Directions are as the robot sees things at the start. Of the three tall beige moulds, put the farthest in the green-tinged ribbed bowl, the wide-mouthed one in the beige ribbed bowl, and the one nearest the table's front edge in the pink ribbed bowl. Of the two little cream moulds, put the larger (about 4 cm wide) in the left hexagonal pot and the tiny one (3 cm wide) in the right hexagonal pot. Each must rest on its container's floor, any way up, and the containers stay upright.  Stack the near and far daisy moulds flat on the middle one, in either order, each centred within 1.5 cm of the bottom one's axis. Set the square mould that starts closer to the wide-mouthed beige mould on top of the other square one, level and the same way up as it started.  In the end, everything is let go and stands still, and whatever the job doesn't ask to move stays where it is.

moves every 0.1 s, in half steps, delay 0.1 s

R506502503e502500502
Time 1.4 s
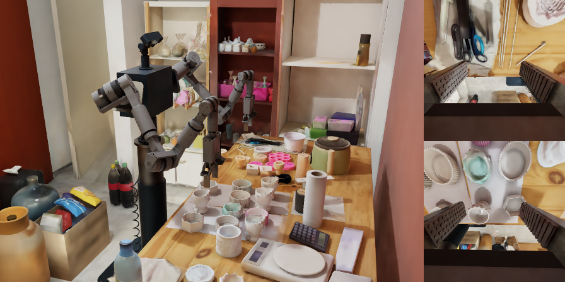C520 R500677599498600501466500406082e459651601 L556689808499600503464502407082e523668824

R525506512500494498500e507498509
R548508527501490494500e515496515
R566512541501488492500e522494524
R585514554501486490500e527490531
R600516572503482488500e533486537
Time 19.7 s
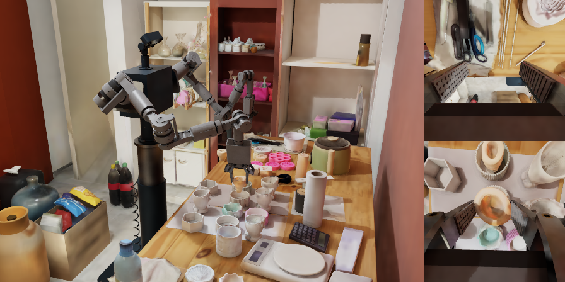C520 R531689631506596528598500478055e460621580 L556689808499600503464502407082e523668824

R501518508
R500526502
R500528500
R500528502
R500528502
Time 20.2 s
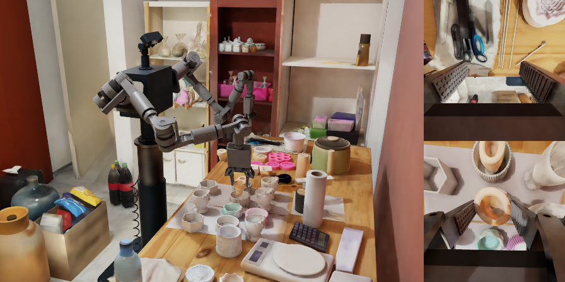C520 R532693633506596529598500478055e460624581 L556689808499600503464502407082e523668824

R498528500
R498520500
R500512500
R500510500
R500506500500500498514
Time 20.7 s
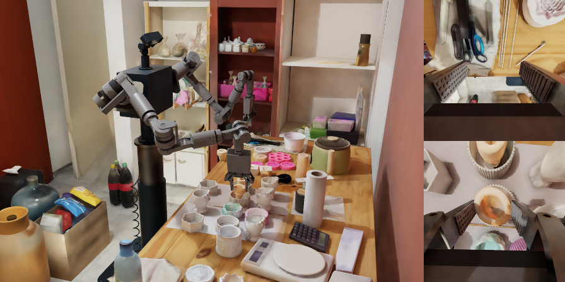C520 R531699633506596529598500478055e459627582 L556689808499600503464502407082e523668824

R500502500500500498511
R500500500500500500509
hold
hold
hold
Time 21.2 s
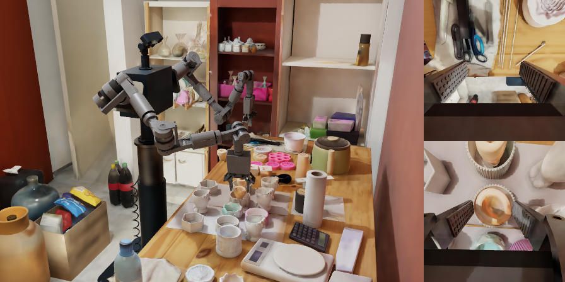C520 R531700633507596529598500478063e459627582 L556689808499600503464502407082e523668824

hold
R500492500500500500517
R500484500500500500517
R500470498500500500513
R500458500500500500505
R500428520
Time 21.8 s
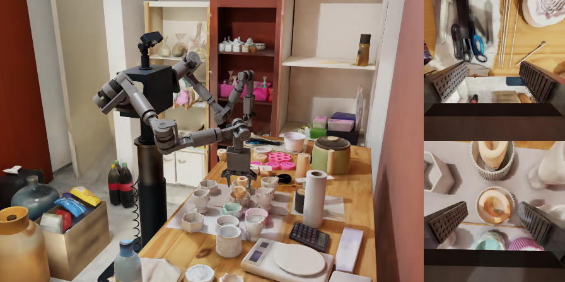C520 R531694633506596529598500479079e460625581 L556689808499600503464502407082e523668824

R496404540502500498500
R500440524
R504486504
hold
hold
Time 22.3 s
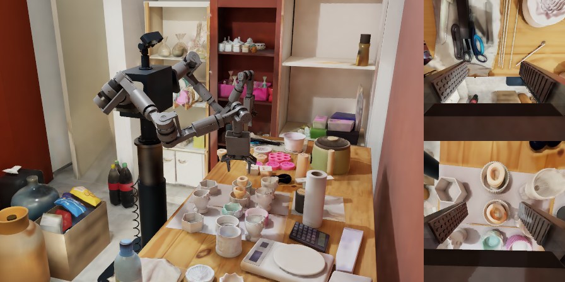C520 R531681639507595530598499479079e463620582 L556689808499600503464502407082e523668824

hold
R503504514500502502500e507504509
R511516553502504502500e523514530
R518532608504506502500e541526558
R519542661506506505500e556536590
R513542698506504503500e563536617
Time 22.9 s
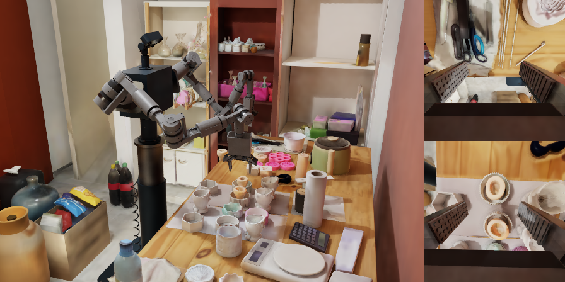C520 R534687653507595531596502474079e468623591 L556689808499600503464502407082e523668824

R499536733506504501500e563534639
R480530751504502500500e557528656
R464520752504500498500e544516663
R444508748504498496500e530510664
R434500723505498494500e516502650
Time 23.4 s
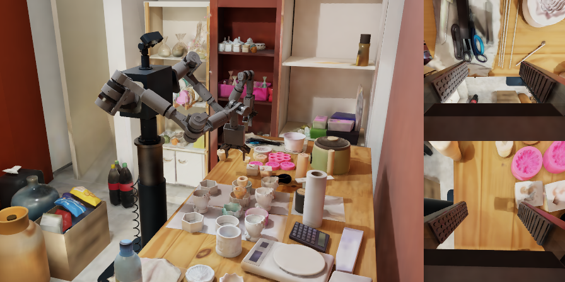C520 R529696721509594534595503468079e482630630 L556689808499600503464502407082e523668824

R433494688505496494500e504496627
R440492637504496496500e499494596
R460494581e497496556
R485498529e498498522
R497500506
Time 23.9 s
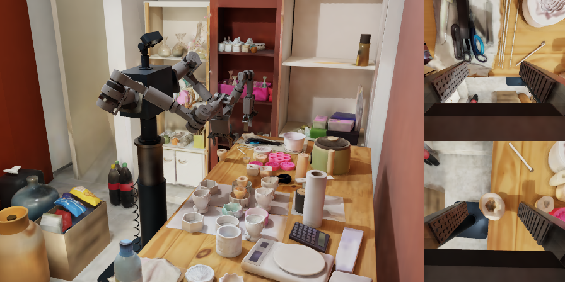C520 R517695753510592538596501471079e483630654 L556689808499600503464502407082e523668824

hold
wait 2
R500510504500498498500
R497520506
R498526504
R500528502
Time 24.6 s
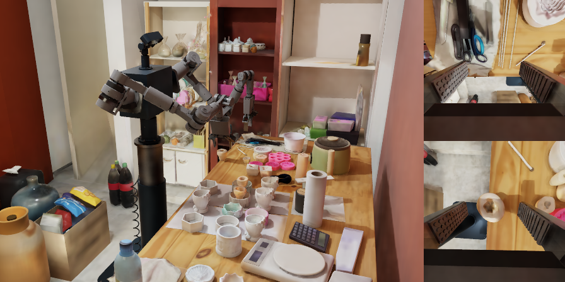C520 R518697753512592537595500470079e483631654 L556689808499600503464502407082e523668824

R498528500e502494496
R498518500e507486495
R502512496
R500510500
R498506500500500498460
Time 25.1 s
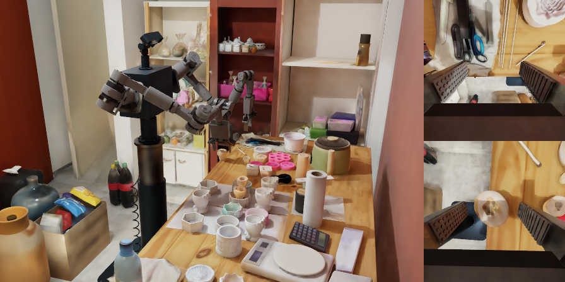C520 R517703754511592538596500471079e483631654 L556689808499600503464502407082e523668824

R500502500500502498460
R500500500500500500464
R500500500500500500480
R500500500500500500480
R500500500500500500480
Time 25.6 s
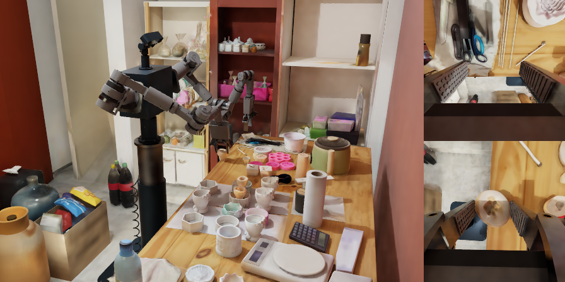C520 R517703754512592538596499470055e483630654 L556689808499600503464502407082e523668824

R500490500
R500480500
R500466498e514464497
R502452500e518456498
R506426480498502500490
R510406461500506500490
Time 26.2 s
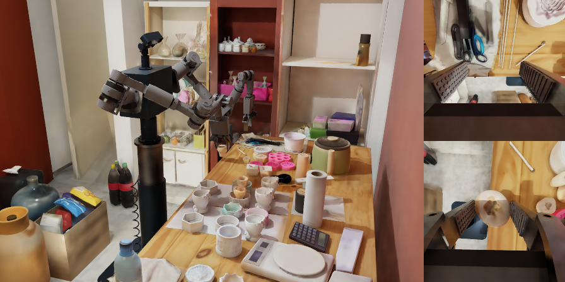C520 R517692752512592536595500470055e486623650 L556689808499600503464502407082e523668824

R516406443500506498490
R517412429500506498490
R517414425500508500490
R519414426500508500490
R521414426500508498490
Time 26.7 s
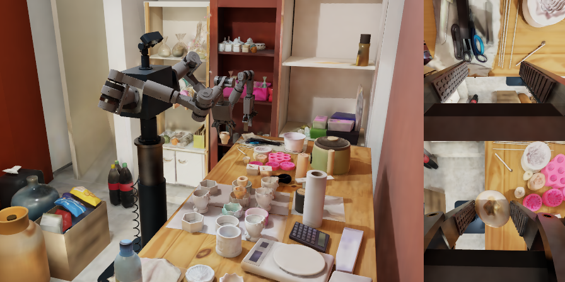C520 R520668734514592536593500464055e489611637 L556689808499600503464502407082e523668824

R519414428500506498490
R519414426500506498490
R517414425500508498490
R514452457
R507488489
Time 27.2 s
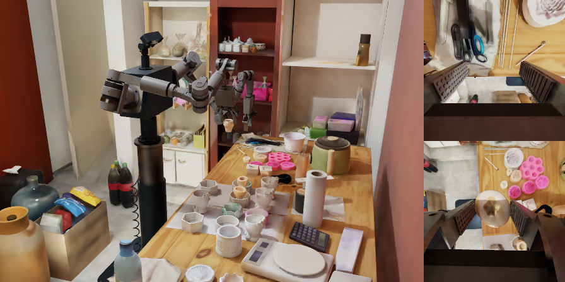C520 R524648717517592536591499459055e489600625 L556689808499600503464502407082e523668824

hold
hold
hold
R510506485500506502490e497504490
R536518443504524504490e488520457
R565536386509548507490e470538413
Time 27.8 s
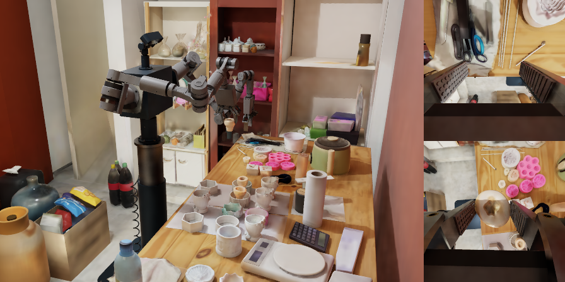C520 R527648712518592535588501452055e486601617 L556689808499600503464502407082e523668824

R582556321509568509490e450550375
R577574270507580509490e427550358
R561586229503588508490e402546348
R531590204497588506490e386534354
R499582202494584503490e376518369
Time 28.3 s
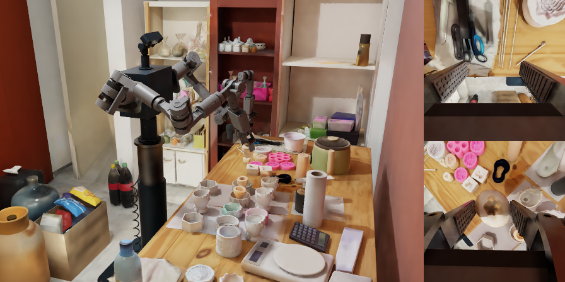C520 R545667650535591520531509405055e468610586 L556689808499600503464502407082e523668824

R471568220490576503490e378502392
R455550259488562503490e393488417
R455528319488546501490e417484442
R468514392492526499490e451488467
R488504459496508500490e479494488
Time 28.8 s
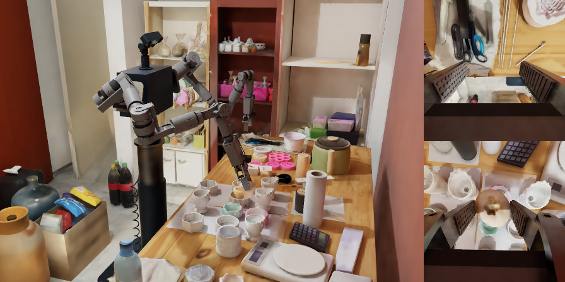C520 R537678597538592493482500402055e445610565 L556689808499600503464502407082e523668824

R497502492
hold
hold
hold
R510506499
R518514498
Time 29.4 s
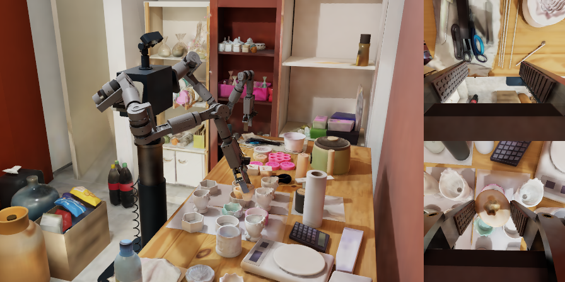C520 R537679595538592492480500402055e443611564 L556689808499600503464502407082e523668824

R522516498
R522516498
R522516498
R514512499
R512514499
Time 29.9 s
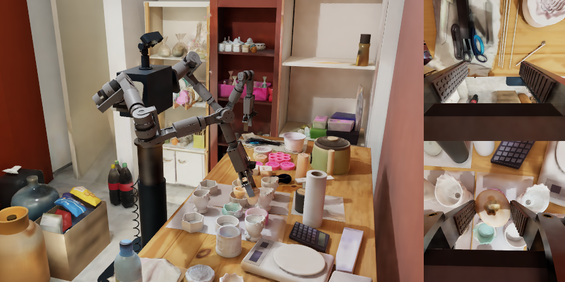C520 R542683594538592492479500402055e446614567 L556689808499600503464502407082e523668824

R514520499
R512524499
R512526499
R512526499
R512522499
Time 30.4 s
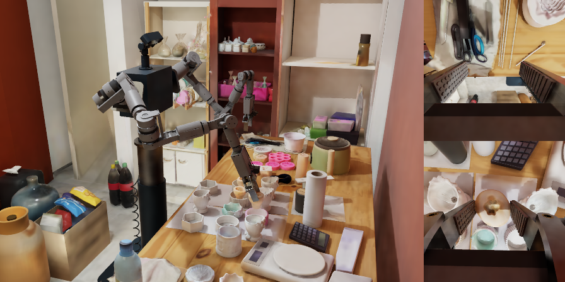C520 R546688593538592492480500402055e448617569 L556689808499600503464502407082e523668824

R506524499
R502526500
R498528500
R498530502
R500530502
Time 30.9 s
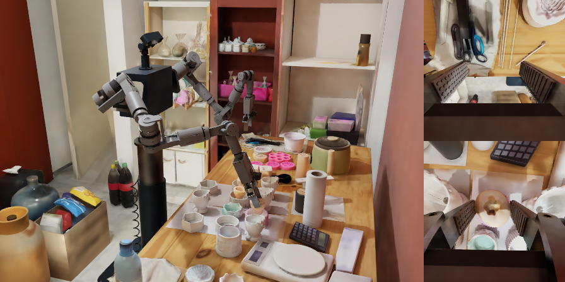C520 R547694593538592492480500402055e448620570 L556689808499600503464502407082e523668824

R500528500
R500520500
R498514500
R498510500
R500504500500500498514
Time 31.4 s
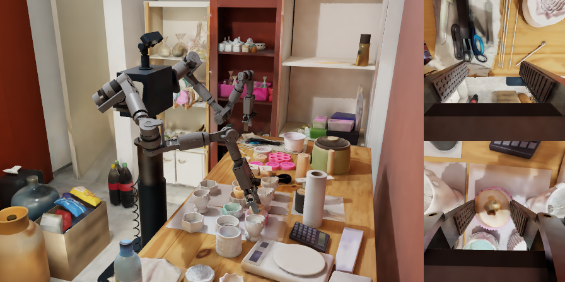C520 R547700593538592492480500402055e448623571 L556689808499600503464502407082e523668824

R500502500500500498511
R500502500500500500509
hold
hold
hold
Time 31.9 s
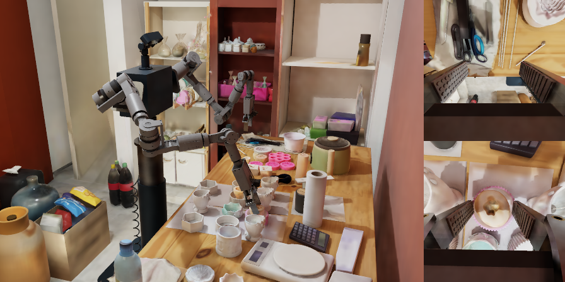C520 R547701593539592492480500402064e447624571 L556689808499600503464502407082e523668824

hold
R500492500500500500517
R500484500500500500517
R500470498500500500513
R500456500500500500505
R502436500
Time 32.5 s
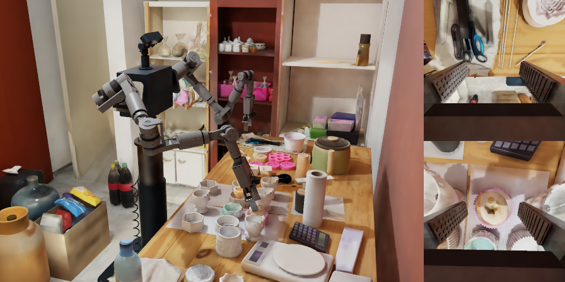C520 R546697593538592492480500402079e448621571 L556689808499600503464502407082e523668824

R502420498
R504402498
R502390498
R504386498
R504386498
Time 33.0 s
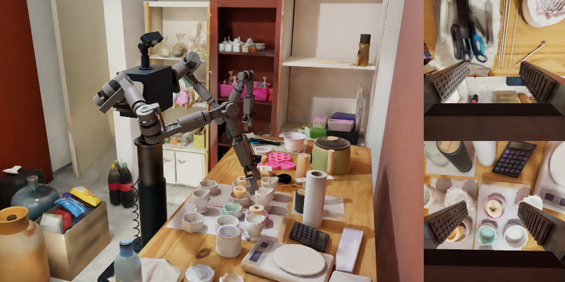C520 R546670593538592492480500402079e450609568 L556689808499600503464502407082e523668824

R504434500
R506482501
hold
hold
hold
